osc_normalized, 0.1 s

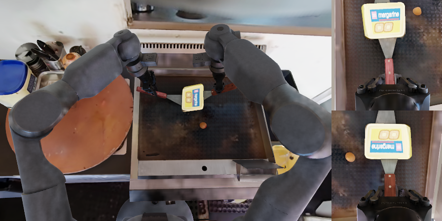R 562 -274 203, -2 -26 -96, 100 -9 0, 26. L 580 -10 140, -9 -37 -92, -99 16 4, 22. Camera 149 0 965, 39 -5 -92, -2 -100 5

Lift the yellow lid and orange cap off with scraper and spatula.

[0.000, -0.019, 0.003, 0.000, 0.000, 0.000, 1.00, -0.003, -0.048, -0.009, -0.024, 0.002, 0.000, 1.00]
